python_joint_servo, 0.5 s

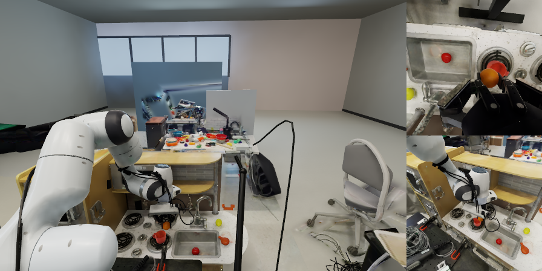R joints 13 42 -17 -119 29 157 -36, 556 -73 118, -1 0 -100, -14 99 0, 39. Camera -281 -329 884, 95 7 -30, 8 -100 0
arm.servo_j([0.221, 0.738, -0.303, -2.070, 0.506, 2.743, -0.629])
arm.gripper.move(0.039)

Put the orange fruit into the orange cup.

arm.servo_j([0.260, 0.804, -0.268, -2.044, 0.514, 2.791, -0.601])
arm.gripper.move(0.000)
